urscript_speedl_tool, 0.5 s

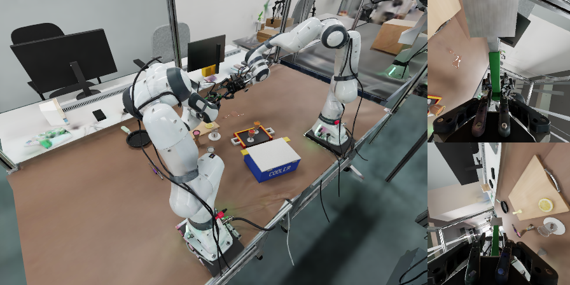R 31 698 1160, -91 26 -33, 35 91 -24, 45. L 39 681 1104, 51 3 86, -33 -91 23, 20. Camera 964, 0 70 72, 100 0 0

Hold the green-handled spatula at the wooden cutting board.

speedl(in_tool([-0.014, 0.001, 0.061, 0.00, 0.03, 0.00]), a=5) # right
rq_move(120) # right
speedl(in_tool([-0.002, 0.001, -0.001, 0.00, 0.00, 0.00]), a=5) # left
rq_move(254) # left
